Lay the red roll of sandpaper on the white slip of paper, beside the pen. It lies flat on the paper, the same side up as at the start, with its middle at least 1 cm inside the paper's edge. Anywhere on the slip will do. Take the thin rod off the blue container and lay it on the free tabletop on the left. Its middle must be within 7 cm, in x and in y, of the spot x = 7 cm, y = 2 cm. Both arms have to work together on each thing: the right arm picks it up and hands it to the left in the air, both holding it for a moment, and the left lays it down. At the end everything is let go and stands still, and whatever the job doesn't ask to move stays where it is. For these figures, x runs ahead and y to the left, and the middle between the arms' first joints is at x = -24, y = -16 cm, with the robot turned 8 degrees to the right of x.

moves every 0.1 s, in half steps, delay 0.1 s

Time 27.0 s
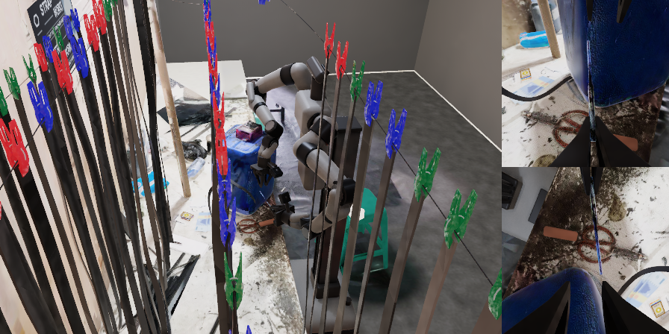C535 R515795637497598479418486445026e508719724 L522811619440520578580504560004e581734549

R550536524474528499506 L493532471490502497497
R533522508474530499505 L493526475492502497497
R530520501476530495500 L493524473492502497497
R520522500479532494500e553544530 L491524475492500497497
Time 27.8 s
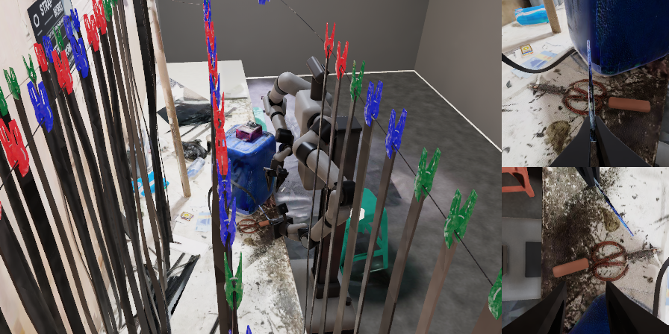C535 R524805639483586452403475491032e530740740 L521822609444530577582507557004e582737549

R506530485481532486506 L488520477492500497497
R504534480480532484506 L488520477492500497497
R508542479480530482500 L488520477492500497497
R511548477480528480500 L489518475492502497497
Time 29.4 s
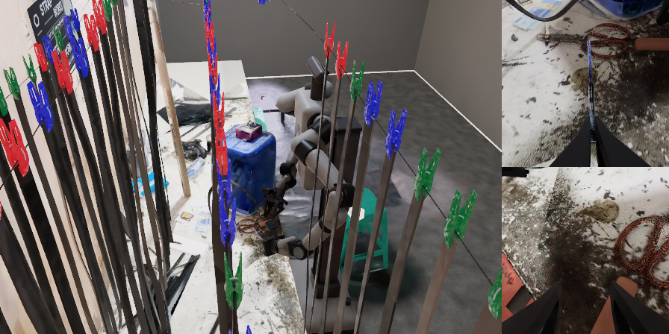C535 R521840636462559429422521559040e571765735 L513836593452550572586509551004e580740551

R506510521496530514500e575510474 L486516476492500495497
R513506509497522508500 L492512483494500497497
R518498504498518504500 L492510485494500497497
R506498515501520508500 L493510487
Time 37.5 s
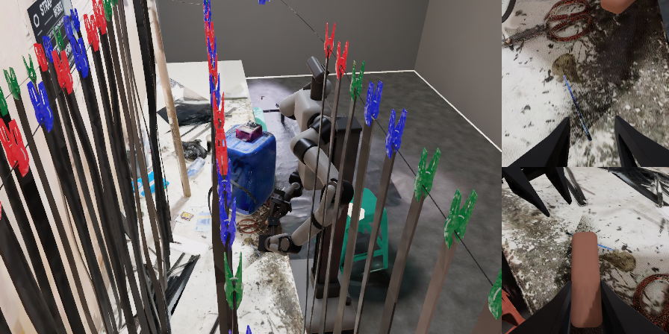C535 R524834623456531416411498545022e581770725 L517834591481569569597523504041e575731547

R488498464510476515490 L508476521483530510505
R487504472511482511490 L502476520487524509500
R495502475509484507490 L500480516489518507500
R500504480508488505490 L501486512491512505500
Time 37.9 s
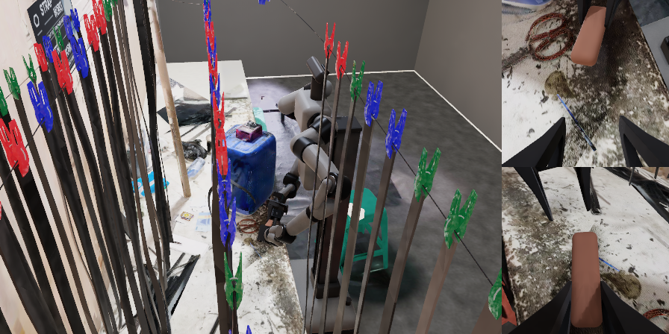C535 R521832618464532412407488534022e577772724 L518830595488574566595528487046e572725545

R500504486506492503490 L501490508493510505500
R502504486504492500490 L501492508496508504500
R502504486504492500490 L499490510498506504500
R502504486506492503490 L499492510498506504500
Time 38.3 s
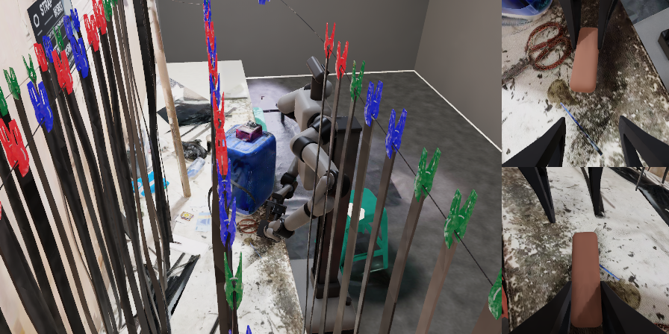C535 R519832615467533411406484529022e575773723 L518828598490576565593530480046e571722544

R504504486506494503490 L499492510496508504500
R503504488504494500490 L499492508496506504500
R505504492 L500494502
R507506495 L500500498
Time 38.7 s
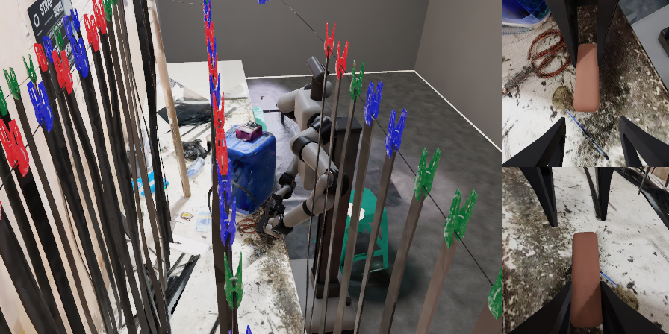C535 R518831614468533411406481527022e574773722 L518826600491576564592532476046e570721544

R510508497
R510508497
R510508497
R510508497
R506506497
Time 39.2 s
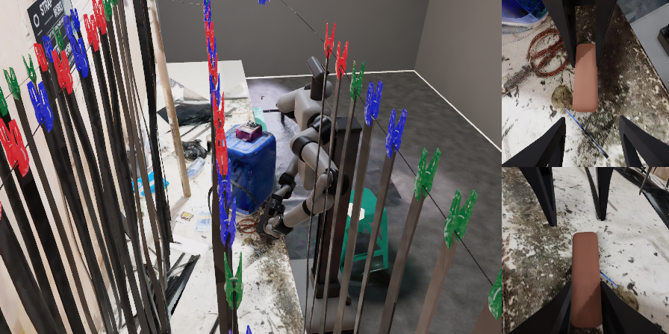C535 R519831614469534411405481526022e573773722 L518826599491577563592531476046e570721544

R502502498
hold
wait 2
L501508512
L500512520500502500500
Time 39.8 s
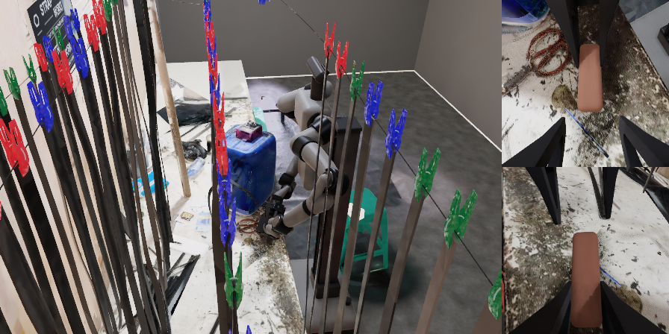C535 R519832613470535411405482525022e573773722 L518826599490577563592532475046e570721544

L501512524
L502512520500504498500
L502512516
L500510514
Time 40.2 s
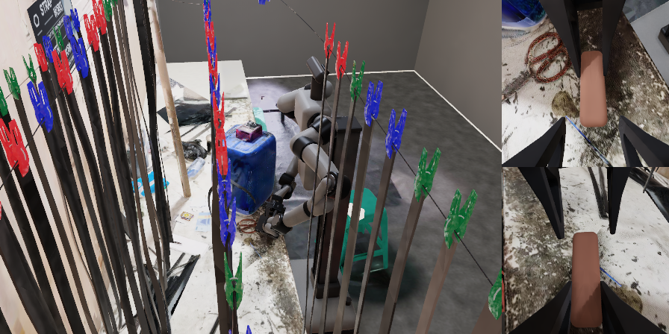C535 R519832613470535411405482525022e573773722 L517828603491577563591532474046e572725545

L503508510
L503506510
L501508510
L501508510
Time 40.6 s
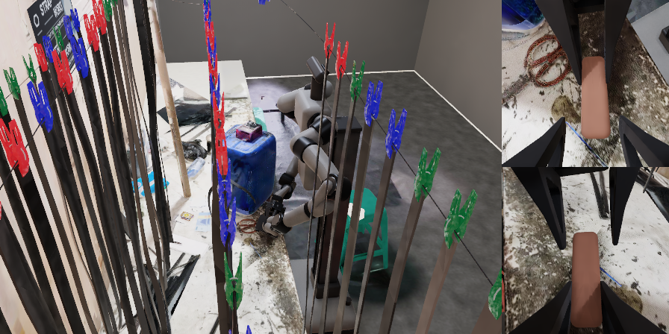C535 R519832613470535411405482525022e573773722 L517830605492577563591532473046e573728546

L501506508
L504504502500502498460
L502502500500502500460
L502502498500502500469
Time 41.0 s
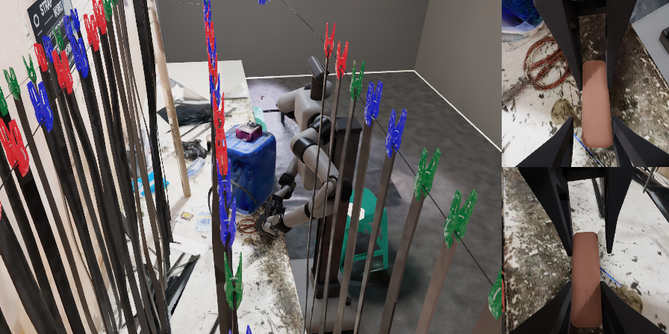C535 R519832613470535411405482525022e573773722 L517830606492577563591531473027e574729546

L498500500500500500479
L500500500500500500479
L498500500500500500479
hold
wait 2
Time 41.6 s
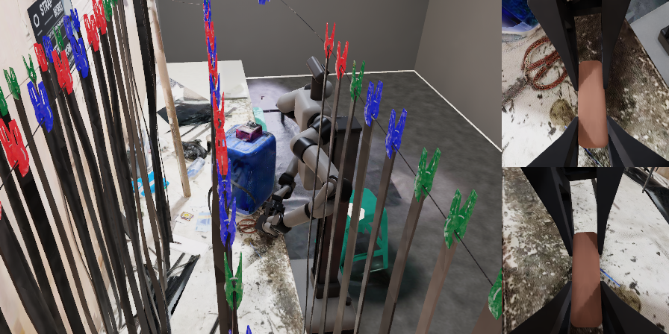C535 R519832614470535411405481525022e573773722 L517830606492577563591531472023e574730546

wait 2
R502500500500500500521
R500500500500500500521
R500500500500500500519
hold
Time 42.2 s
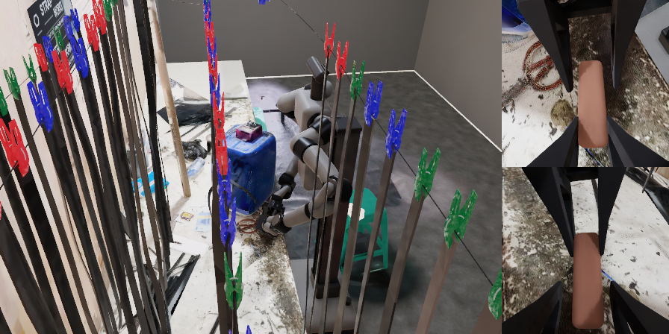C535 R519832614470535411405481525040e573773722 L517830607492577563591532473023e574730546

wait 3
R505500513
R507502525
R512506552
R513502570
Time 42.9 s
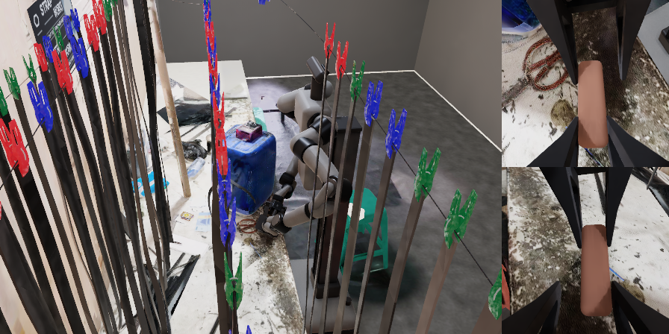C535 R521833616471535411405482524042e573772724 L517830607492577563591531473023e574730546

R505504561
R517504524498502500500 L481508506506486503490
R529494495494504497500 L461518510510472505490
R529494491494504497500 L446524512513462505490
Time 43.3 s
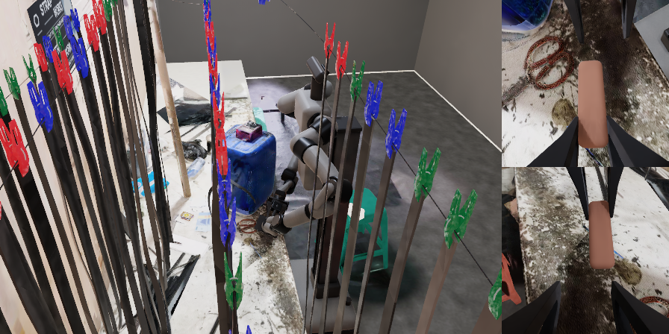C535 R525834625471536411405482524042e574768730 L515831607489576564592533477023e575732547

R527498495494504497500e527500493 L446520516516462504490
R516496498494502499500e521500494 L439516509514462504490
R512498501 L435512505514462504490
R504498502498502502500 L428510496512462503490
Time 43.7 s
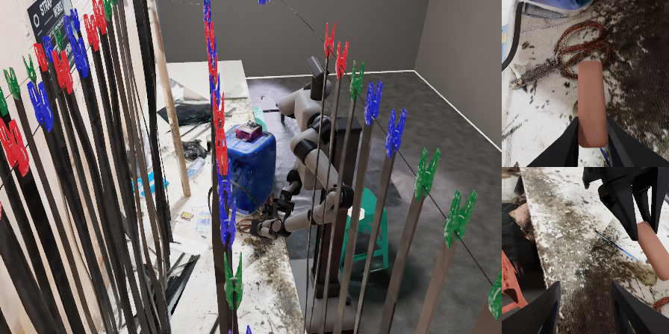C535 R531833623471533410404486526042e578768729 L505835609471570565594535504023e579743552

R499498506 L424508492512462503490
R497498506498502502500 L421504485512462501490e512556540
R497498508 L418500479512464501490e506554539
R495500508 L451502489510478501490
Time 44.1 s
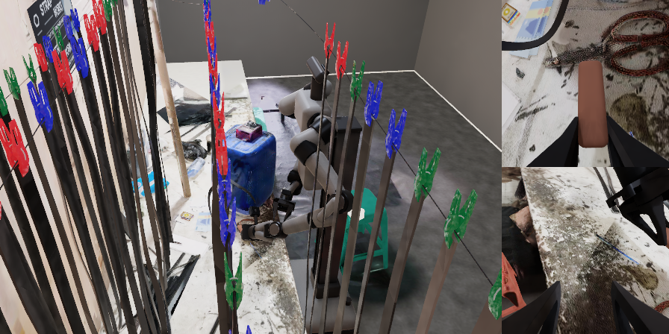C535 R531832623471531410405486526042e579768729 L490837606454565560589535530023e581753558

R495500508498502502500 L459506489510478497490
R495500508 L442502480511472495490
R493500507 L449500484508478497490
R495502508 L441494488510480499490
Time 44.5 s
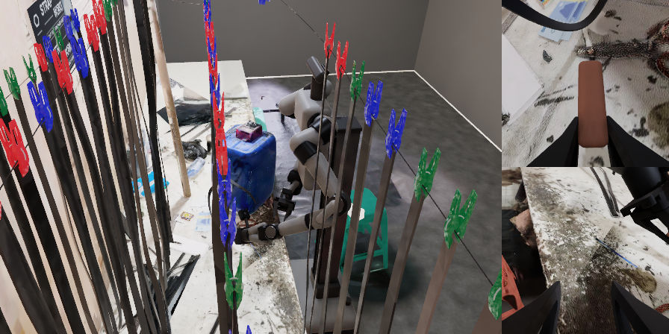C535 R531831623471529409405485526042e579768729 L481838603446562556583531547023e580759563

R497502510498502500500 L433500483514474498490
R499502508 L445500486512478499490
R499502506 L440496493512480499490
L432502493515478496490
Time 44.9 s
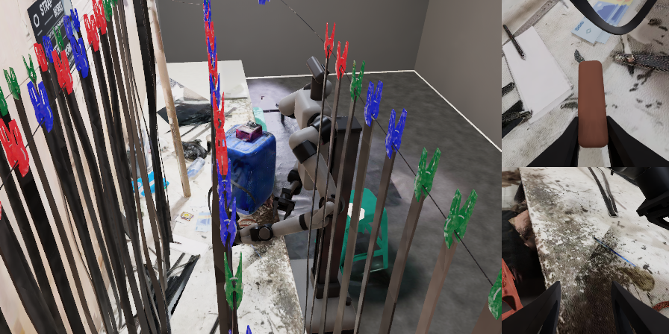C535 R531831624470529409405485527042e579768730 L470839601438559552575526560023e576764568

L436498497515480496490
R500500502 L433494503515482496490e461528540
R500498504 L429504504515480494490e453528545
L431506505515480494490
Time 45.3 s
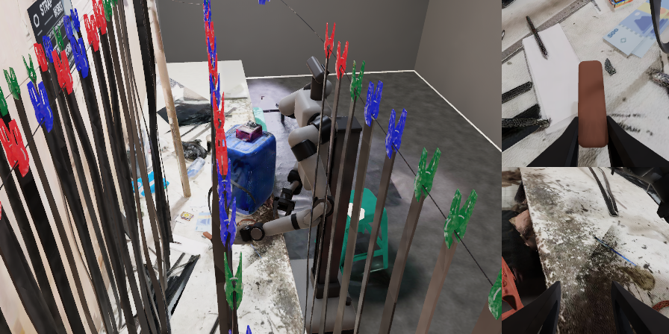C535 R531832624470529409405486527042e579768730 L458840599434557548567516573023e568769574

R500500502498502500500 L430500511513484491490
R500498500 L434502513513486491490
Re490500503 L452500513511490493490
Re488500503 L472514515506496497490
